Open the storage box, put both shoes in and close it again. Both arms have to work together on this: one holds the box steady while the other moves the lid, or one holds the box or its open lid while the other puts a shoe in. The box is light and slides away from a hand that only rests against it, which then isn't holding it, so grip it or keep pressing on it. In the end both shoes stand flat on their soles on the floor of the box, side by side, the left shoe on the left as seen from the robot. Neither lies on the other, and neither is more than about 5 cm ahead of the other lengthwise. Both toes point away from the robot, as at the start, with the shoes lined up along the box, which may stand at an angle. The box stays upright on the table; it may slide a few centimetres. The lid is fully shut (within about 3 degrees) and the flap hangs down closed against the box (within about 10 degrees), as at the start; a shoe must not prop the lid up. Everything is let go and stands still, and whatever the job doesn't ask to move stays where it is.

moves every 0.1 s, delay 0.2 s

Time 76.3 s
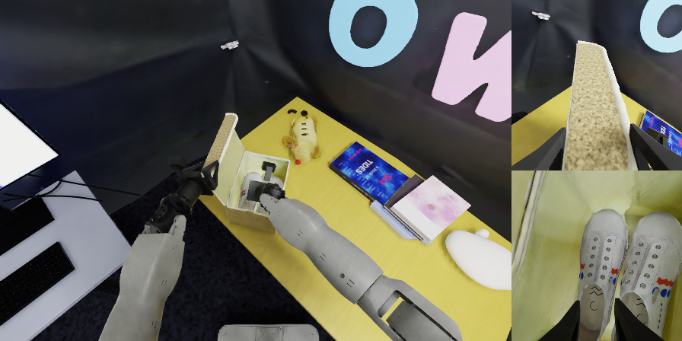C559 R499705356479578559596529495028e572646237 L463657352539515591586458471051e433648194 E500558

R504492498503498501500
R501499498
R499503498
R499504498
R499503499
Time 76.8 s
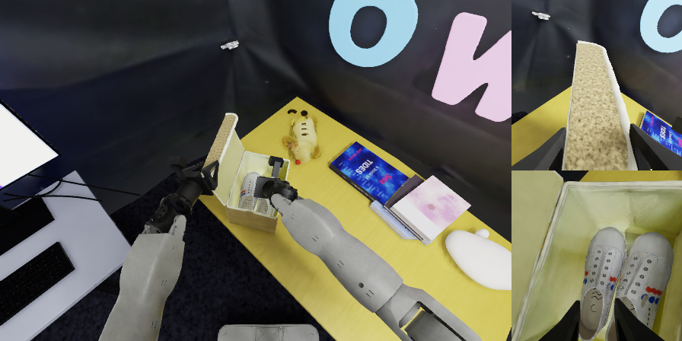C559 R503696355475573564595531501028e580646233 L463657352539515591586458471051e433648194 E500558

R500503499
R500502499
R499502499
R499502500
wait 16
R514501493499500500500
R528501487498500499500
R531504485
R536506486498500498500 L508501498502500504490
R535504484 L516500496503500509490
R534502484499499499500 L520500494503501511490
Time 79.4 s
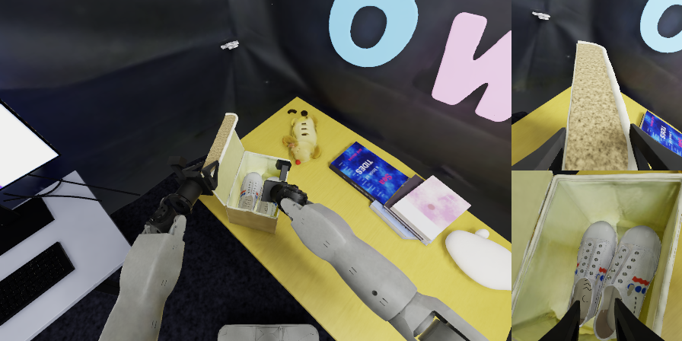C559 R510696350475574562595531501028e587646229 L464657352539515591586458470051e433648193 E500558

R536503484498499499500 L520502494503500510490
R537503483e523499478 L519502494503500511490
R537502483498500499500e522499476 L521503493503500511490
R524505485 L514503495501500507490
R522505485 L513504495501500507490
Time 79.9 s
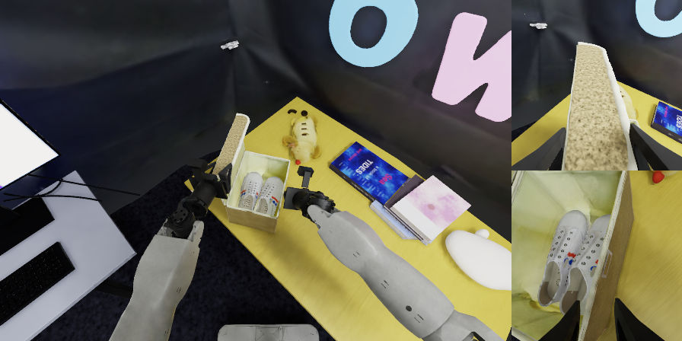C559 R527696344476576560595530501028e599644220 L474656349536517592592478468051e434648192 E500558

R528502485498499499500 L516505495503500509490
R534501483 L521507494503501512490
R530503489 L513506496501501507490
R528504488499500499500 L512506496502500508490
R528502485498499500500 L518508495503500511490
